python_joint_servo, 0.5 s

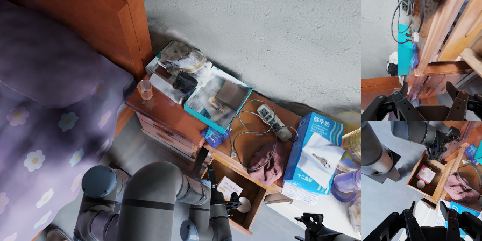R joints -93 -54 -138 -75 109 -123, 245 -360 183, 8 33 -94, 85 47 24, 59. L joints -153 -122 -127 -47 157 -32, 286 -8 15, 74 57 -35, -24 -26 -93, 88. Camera 65 1 1072, 31 20 -93, 54 -84 0
right.servo_j([-1.617, -0.934, -2.404, -1.305, 1.906, -2.150])
right.gripper.move(0.059)
left.servo_j([-2.670, -2.135, -2.216, -0.825, 2.738, -0.566])
left.gripper.move(0.088)

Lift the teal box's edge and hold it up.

right.gripper.move(0.058)
left.servo_j([-2.695, -2.133, -2.252, -0.810, 2.847, -0.396])
